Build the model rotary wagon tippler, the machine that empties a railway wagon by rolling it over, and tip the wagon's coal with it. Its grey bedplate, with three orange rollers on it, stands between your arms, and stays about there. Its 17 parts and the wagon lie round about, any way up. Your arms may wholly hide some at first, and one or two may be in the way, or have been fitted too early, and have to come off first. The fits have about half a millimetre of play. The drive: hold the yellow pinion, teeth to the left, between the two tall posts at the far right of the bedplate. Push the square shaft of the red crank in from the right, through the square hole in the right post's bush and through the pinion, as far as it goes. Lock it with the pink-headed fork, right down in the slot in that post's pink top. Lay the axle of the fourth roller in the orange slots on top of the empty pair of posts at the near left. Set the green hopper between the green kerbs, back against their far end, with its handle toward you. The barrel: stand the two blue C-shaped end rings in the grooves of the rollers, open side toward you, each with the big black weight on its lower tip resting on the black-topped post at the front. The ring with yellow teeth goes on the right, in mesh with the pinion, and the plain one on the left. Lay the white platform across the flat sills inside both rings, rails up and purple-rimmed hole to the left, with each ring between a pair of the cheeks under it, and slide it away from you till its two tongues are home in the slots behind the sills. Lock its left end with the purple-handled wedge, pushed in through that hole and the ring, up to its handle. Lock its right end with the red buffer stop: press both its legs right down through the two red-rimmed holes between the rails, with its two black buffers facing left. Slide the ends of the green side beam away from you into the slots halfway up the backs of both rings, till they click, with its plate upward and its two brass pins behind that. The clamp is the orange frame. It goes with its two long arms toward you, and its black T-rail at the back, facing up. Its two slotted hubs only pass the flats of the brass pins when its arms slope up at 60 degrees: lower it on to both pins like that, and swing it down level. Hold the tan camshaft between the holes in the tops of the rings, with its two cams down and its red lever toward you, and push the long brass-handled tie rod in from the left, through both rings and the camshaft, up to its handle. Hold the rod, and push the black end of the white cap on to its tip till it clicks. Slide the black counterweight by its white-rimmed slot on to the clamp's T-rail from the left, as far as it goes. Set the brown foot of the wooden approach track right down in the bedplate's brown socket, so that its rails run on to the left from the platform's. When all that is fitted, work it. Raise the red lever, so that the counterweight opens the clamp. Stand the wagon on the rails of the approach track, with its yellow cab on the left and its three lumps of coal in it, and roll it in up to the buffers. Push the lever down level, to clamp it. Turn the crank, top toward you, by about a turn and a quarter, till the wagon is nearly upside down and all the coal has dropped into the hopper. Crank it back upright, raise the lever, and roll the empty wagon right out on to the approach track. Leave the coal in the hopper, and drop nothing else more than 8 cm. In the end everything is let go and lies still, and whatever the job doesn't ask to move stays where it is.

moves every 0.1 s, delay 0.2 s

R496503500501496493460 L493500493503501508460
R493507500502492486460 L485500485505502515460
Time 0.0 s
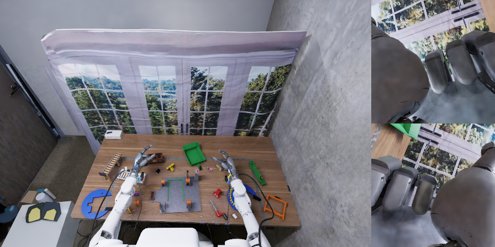C545 R553786450410505544459456420095e584762307 L446769447593486533473533590095e400764307

R493507502503490483472 L480500481506502518461
R493507502503490483488 L481500481506502519477
R492507502503490483495 L482500481506503519492
R492507502503490483500 L481499481506502518500
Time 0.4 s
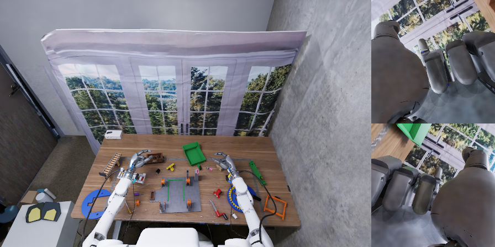C545 R550788450408520534461466414043e586760311 L441770442595504530470521593033e393760304

R492507502503490483500 L482500481506502518500
R492506502502491483500 L482500481506503518500
R492506502502491484500 L481499482506503518500
R492506502503490483500 L481499482507502518500
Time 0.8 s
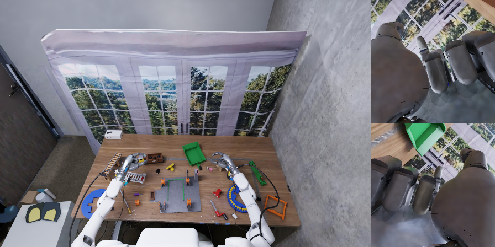C545 R546792450412542522467479408039e587756317 L433770434592527528470505595028e384754299

R492507502503490483500 L482500481507502518500
R493506502503490483500 L482500481506502519500
R492506502503490483500 L481499481506502519500
R492506502503490483500 L482498481506503518500
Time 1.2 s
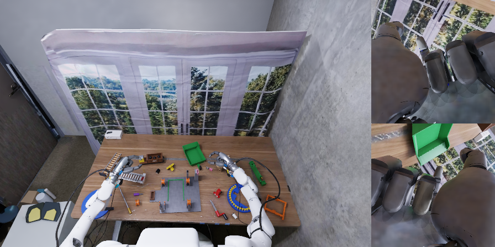C545 R542795450422561512477489403039e588751323 L426770427583548529474489596028e376745294

R492506502503490483500 L482500481506503518500
R492506502503490483500 L482500481506502518500
R492505502503490484500 L482499481506502518500
R491505501503490484500 L483499481506503519500e494486481
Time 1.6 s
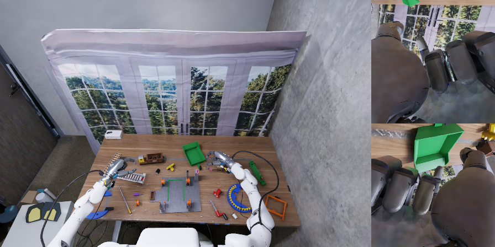C545 R539799450438578505489497401039e588746329 L418770419569566531482474595028e370735289

R491506502503490483500 L483499481506503519500e498494478
R489506501503490483500 L482497482506502517500
R492500502502494491500 L489496490504501510500
R491501501501493490500 L497497496502500503500
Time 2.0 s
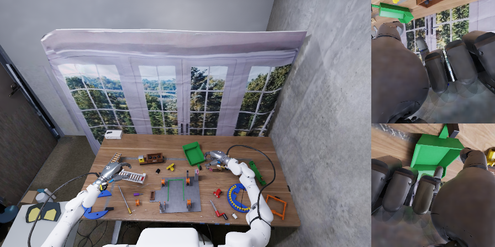C545 R536803450458591500503502400039e587742335 L411771411550579535494463593028e367729282

R492507500502491485500 Le504512496
R488505502503490484500 Le505514497
R488505502503490484500 L500497501
R491501501502494491500 L500495502
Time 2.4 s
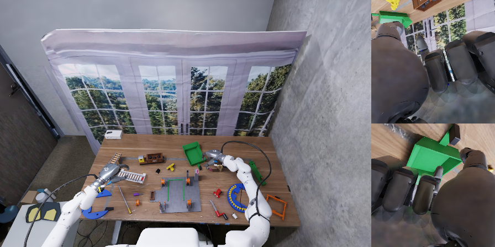C545 R533805450475597499515503401039e586739338 L409771409545581536496461592028e367729278

R492501501502494492500
R495505501502494489500
R492503501502493490500 Le504509499
R492502501502494491500 Le503509499
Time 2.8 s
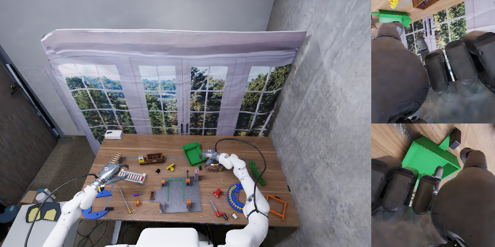C545 R530807450491600500525502403039e584737342 L409770410546581537496460592028e368730278

R493503501501494490500
R492504500501494490500
R493501501502495493500
R497500501501497496500
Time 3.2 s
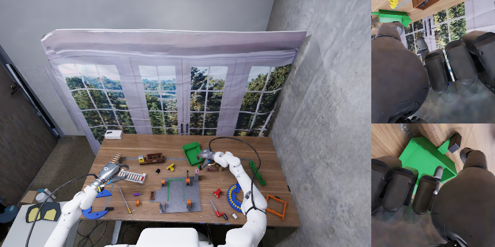C545 R528809450505600502533500406039e581735344 L409770410546581537496460592028e368732278

R498499501
hold
hold
hold
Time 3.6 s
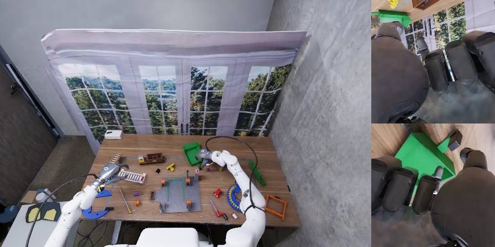C545 R527809451510599503536499407039e580734346 L409770410546581537496460592028e368732278

R500511500
R500519500
R500521498
R501517499
R501514499
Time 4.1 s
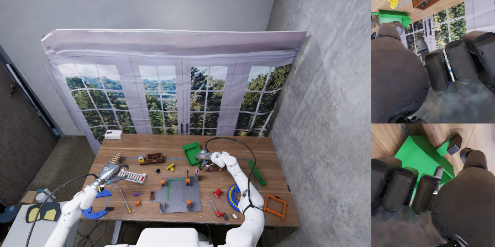C545 R526813451510599504537500407039e578735347 L409770410546581537496460592028e368732278

R501512500
R501509500
R500505500
R500504500
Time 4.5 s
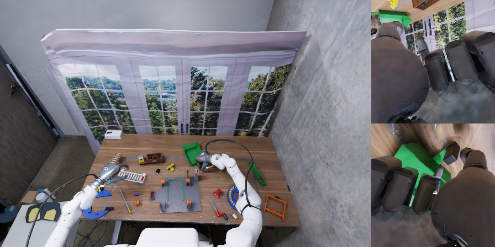C545 R527819451511599503536499407039e576736347 L409770410546581537496460592028e368732278

R500506501
R500507501
R501507500
R500504500500500501461
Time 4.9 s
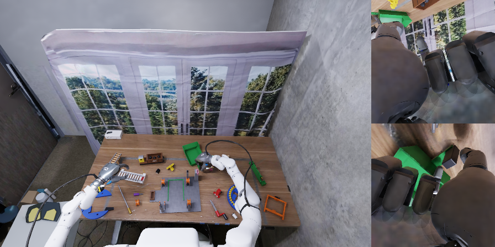C545 R527821451510599503536499407039e574736348 L409770410546581537496460592028e368732278

R500501500500500501461
R501500500500500500485
R500500500500500500485
R500500500500500500485
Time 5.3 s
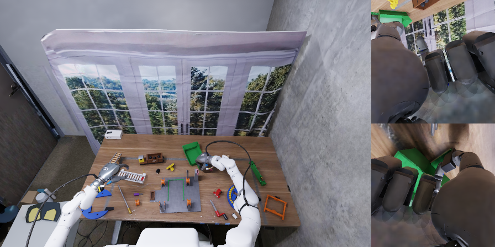C545 R527822451510599503536500407017e574736348 L409770410546581537496460592028e368732278

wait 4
R500483500
R500465500
R497447499501499499490
R493440496501498499490
R486441487500496497490
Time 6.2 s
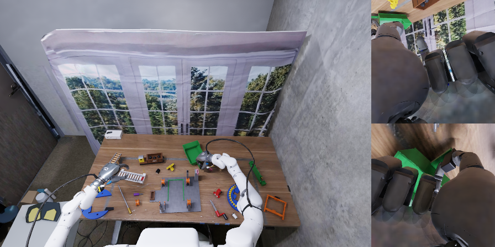C545 R528815450512599502536497407017e578735347 L409770410546581537496460592028e368732278

R483445480499495494490
R477450471500493493490
R474455466501493493490
R476468467501494494490
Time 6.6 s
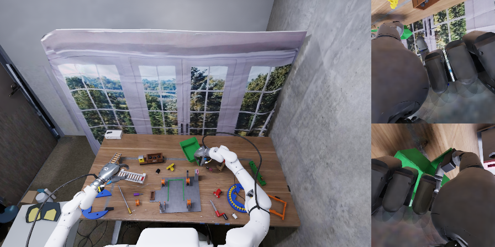C545 R524794442519598500541492409017e586731344 L409770410546581537496460592028e368732278

R478478470502496496490
R481483471502497497490
R488489481501498498490
R487491481502499499490
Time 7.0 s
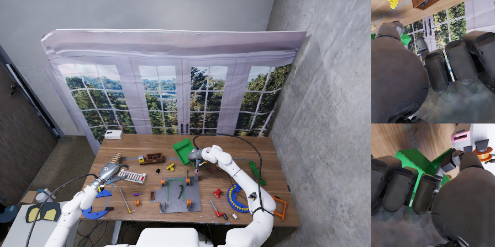C545 R515783430527596502546489412017e590730341 L409770410545581537496460592028e368732278

R485491475503501499490
R479490468503500499490
R486493478
R487495479502501501490
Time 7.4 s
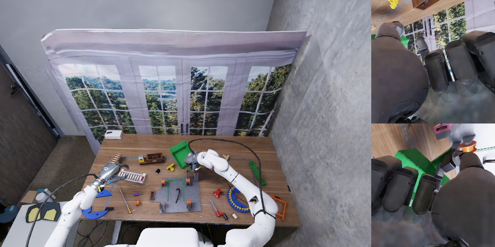C545 R509779420530595505546490412017e591732339 L409770410546581537496460592028e368732278

R486496475503504501490
R480497467503503502490
R485498477
R486501477501503502490e502503495
